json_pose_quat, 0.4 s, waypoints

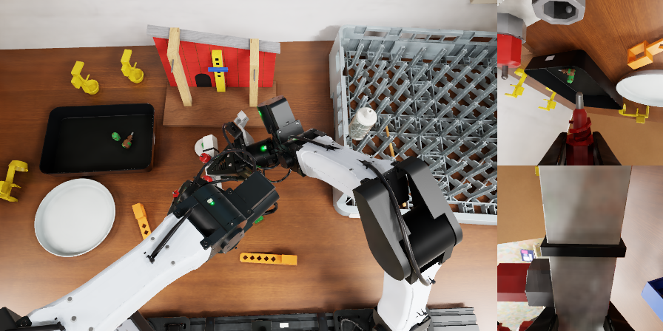R 326 91 104, -17 91 -38, 5 -38 -93, 24. L 251 147 180, 52 47 -71, -82 50 -27, 17. Camera 70 27 792, 36 -1 -93, -4 -100 0
{"right": {"position": [0.326, 0.091, 0.104], "rotation": [0.554, -0.828, -0.067, 0.058], "gripper": 0.024}, "left": {"position": [0.251, 0.147, 0.180], "rotation": [0.373, -0.495, 0.782, 0.066], "gripper": 0.017}}

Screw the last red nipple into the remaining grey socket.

{"right": {"gripper": 0.012}, "left": {"position": [0.245, 0.122, 0.184], "rotation": [0.449, -0.457, 0.764, 0.072], "gripper": 0.003}}
